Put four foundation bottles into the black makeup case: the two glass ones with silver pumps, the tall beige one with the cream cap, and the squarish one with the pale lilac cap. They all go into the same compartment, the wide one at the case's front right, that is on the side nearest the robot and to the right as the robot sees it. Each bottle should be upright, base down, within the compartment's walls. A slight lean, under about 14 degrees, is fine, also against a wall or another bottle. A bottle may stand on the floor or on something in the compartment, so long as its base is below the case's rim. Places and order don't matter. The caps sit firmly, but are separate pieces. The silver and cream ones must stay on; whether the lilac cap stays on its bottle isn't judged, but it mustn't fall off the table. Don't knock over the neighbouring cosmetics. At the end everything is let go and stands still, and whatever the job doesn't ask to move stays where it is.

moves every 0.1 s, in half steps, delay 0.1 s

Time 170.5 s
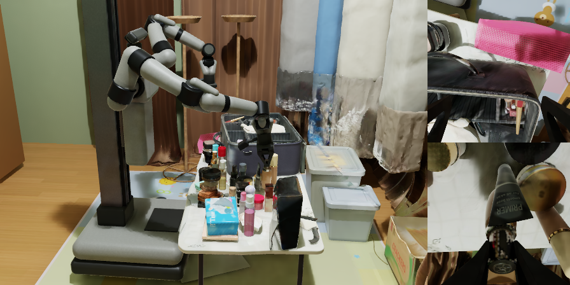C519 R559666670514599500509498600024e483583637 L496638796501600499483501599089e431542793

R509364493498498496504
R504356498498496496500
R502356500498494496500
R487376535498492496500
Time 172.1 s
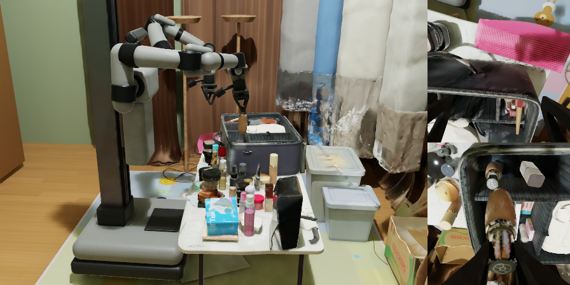C519 R533629729515599501493500600024e481561654 L496638796501600499483501599089e431542793

R485500531
R493498515
hold
hold
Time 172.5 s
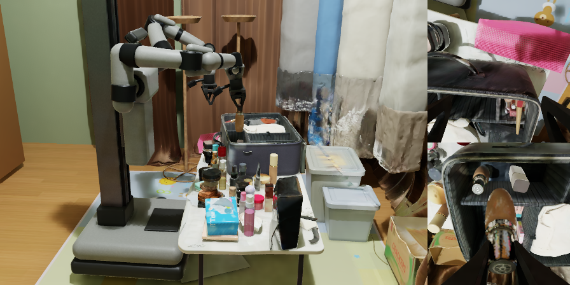C519 R531629733515599502492499600024e482561657 L496638796501600499483501599089e431542793

hold
R500520500
R500542502
R498572500
R496584504
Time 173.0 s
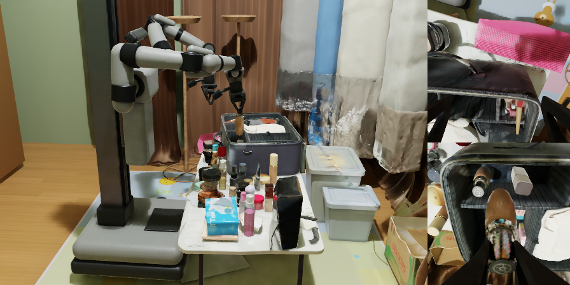C519 R531637733516599500492501600024e483564657 L496638796501600499483501599089e431542793

R498588502
R500586504
R500578504
R498572504
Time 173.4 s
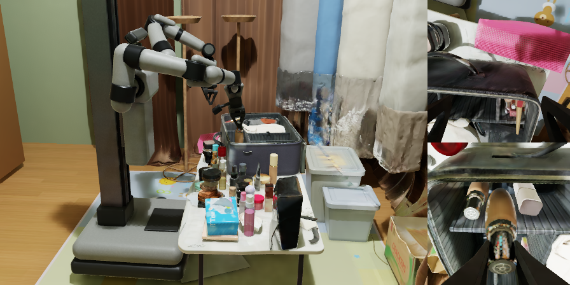C519 R531654732516599500492501600024e485573659 L496638796501600499483501599089e431542793

R498564504
R500558504
R501550506
R498544504
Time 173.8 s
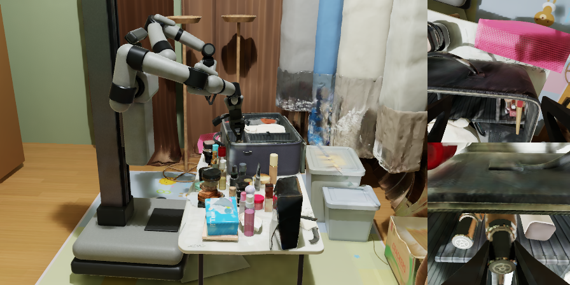C519 R531666733515599500492501600024e486579660 L496638796501600499483501599089e431542793

R498536504
R500530504
R502522502
R500516504
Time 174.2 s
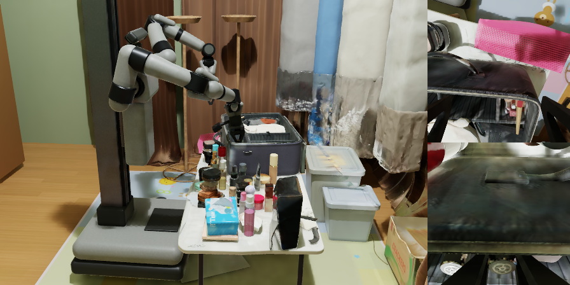C519 R531672733515599500492501600024e487583662 L496638796501600499483501599089e431542793

R500508504
hold
hold
hold
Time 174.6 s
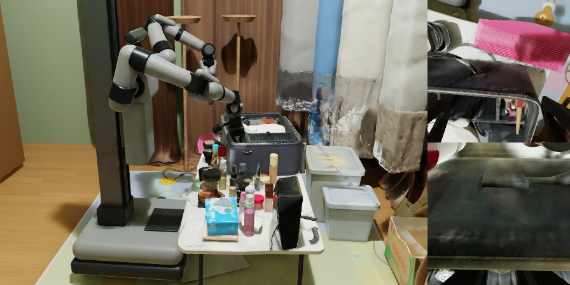C519 R531673733515599501492501600024e487584662 L496638796501600499483501599089e431542793

hold
hold
hold
R500500500498500500514
R498498500498500500512
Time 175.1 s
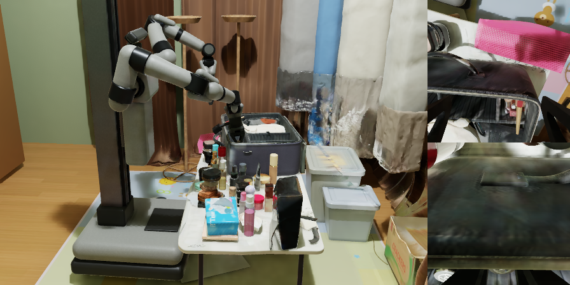C519 R532673733516599501492500600027e487584662 L496638796501600499483501599089e431542793

R498484498500500500508
R500472498
R502442496
R507416491
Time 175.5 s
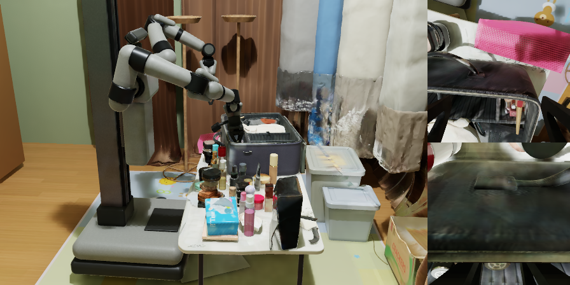C519 R530669734514599502492499600035e486580661 L496638796501600499483501599089e431542793

R518392478497500490500
R527384461499500484500
R553426419498502480500
R576472387498502480500
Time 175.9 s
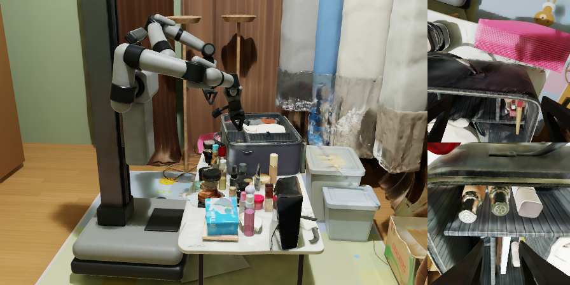C519 R535649730524597503490499600035e484571654 L496638796501600499483501599089e431542793

R581512370498502482500
R577522375499502484500
R567522394499502488500
R555524403499502490500
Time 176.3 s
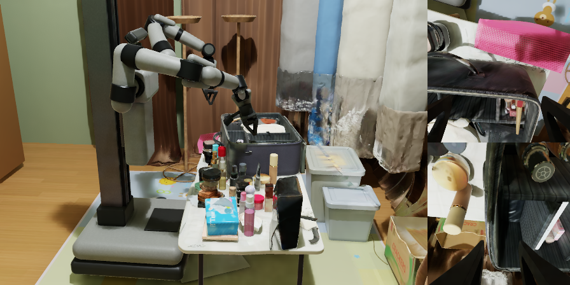C519 R551652706535594503491500600035e482569644 L496638796501600499483501599089e431542793

R543520422501500492500
R536516432499500494500
R526512450
R519508464500502498500
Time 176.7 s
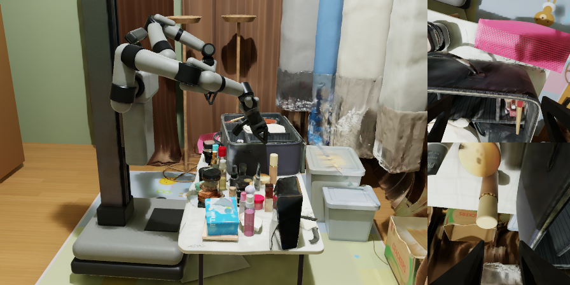C519 R559655694540592503491501600035e481570640 L496638796501600499483501599089e431542793

R508504481
R503500488
R499498494
R500498496
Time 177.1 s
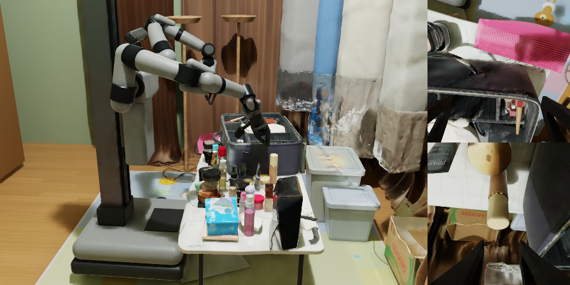C519 R560656692540591503491500600035e481571640 L496638796501600499483501599089e431542793

R501498494
R501498494
hold
hold
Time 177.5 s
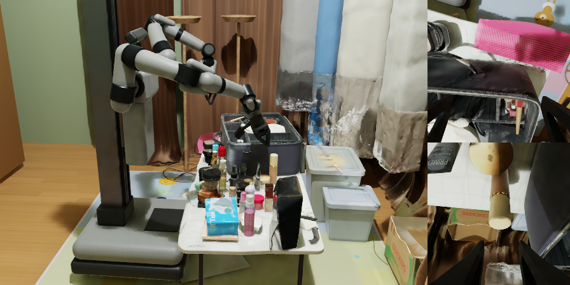C519 R560656691540591503492500600035e481571640 L496638796501600499483501599089e431542793

hold
hold
R508522503500500500520
R518544504500498500520
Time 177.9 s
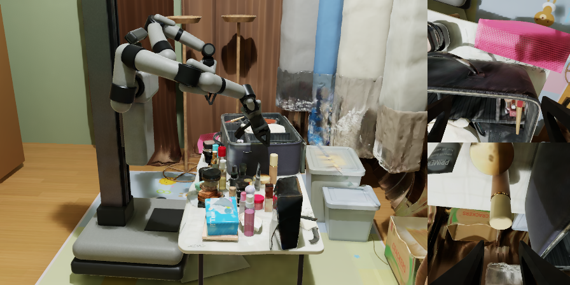C519 R561656690541591503492501600043e481573640 L496638796501600499483501599089e431542793

R521562506502498500511
R516568517
R516556517
R513546515
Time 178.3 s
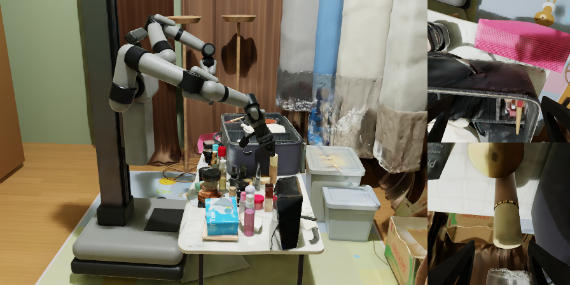C519 R566668690541591503492501600054e484579644 L496638796501600499483501599089e431542793

R507532513
R505524512
R501512510
R499506510
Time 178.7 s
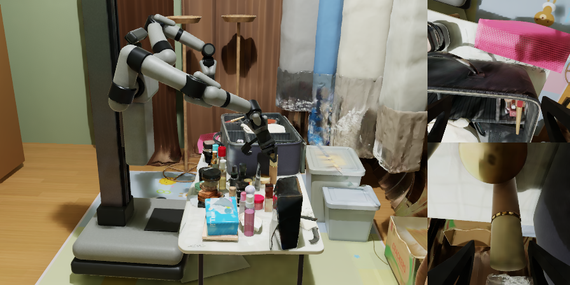C519 R567673690541591503492500600054e485583647 L496638796501600499483501599089e431542793

R499502508
R499502508
R499504506
R499504506
R499502506
hold
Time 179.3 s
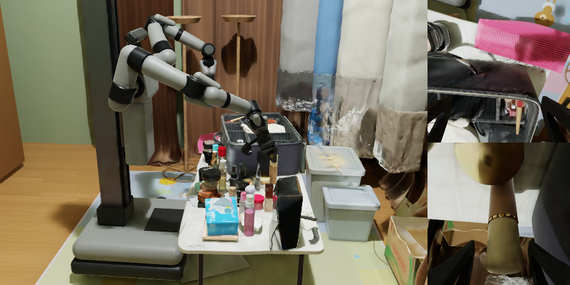C519 R567673691541591504491500600054e485584648 L496638796501600499483501599089e431542793

hold
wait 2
R498502500500500500494
R498502500500500500494
R500502500500500500488
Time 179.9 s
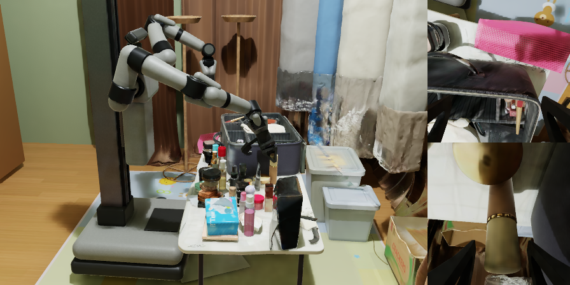C519 R567673691541591504491500600048e485584648 L496638796501600499483501599089e431542793

R500500498498500500488
R500500500500500500488
R500498500500500500488
R500480500500500500488
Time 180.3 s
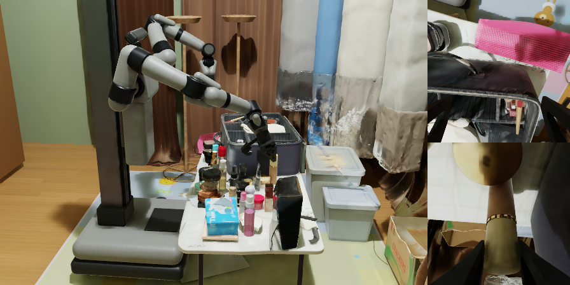C519 R567673692541591504491500600032e485583648 L496638796501600499483501599089e431542793

R500462500500500500488
R502428500500500500494
R509400491498502498494
R511372489498502496494
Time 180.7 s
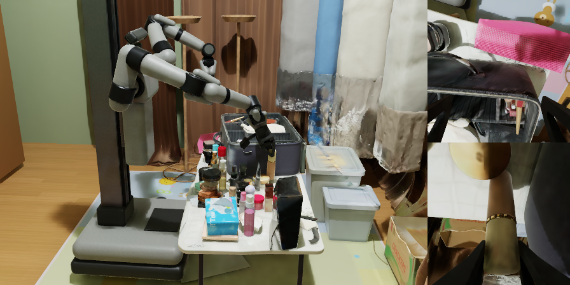C519 R565666693539592505490498600032e484579647 L496638796501600499483501599089e431542793

R509360491498502496504
R506354499
R503354506
R480382544
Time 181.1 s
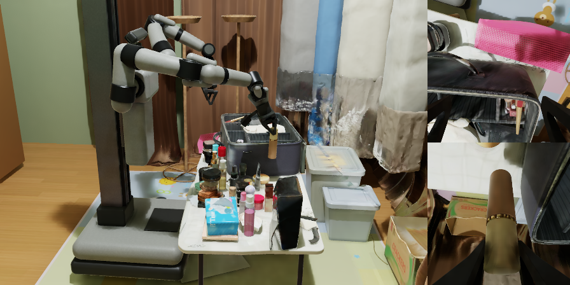C519 R566637694539592504491499600032e481565645 L496638796501600499483501599089e431542793

R465406577
R447450607
R442480620
R437500622
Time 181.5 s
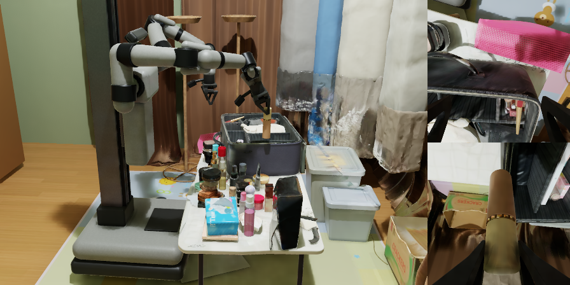C519 R556625712540592504492499600032e479557650 L496638796501600499483501599089e431542793

R439504622
R439500620
R437500620
R444502609
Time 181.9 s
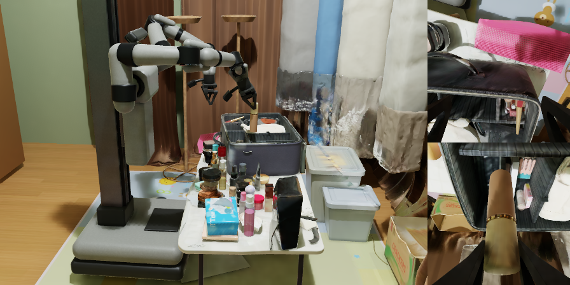C519 R546627733540592504492499600032e480557658 L496638796501600499483501599089e431542793

R449502599
R457500580
R468498565500502500500e504514542
R480498546e503514530
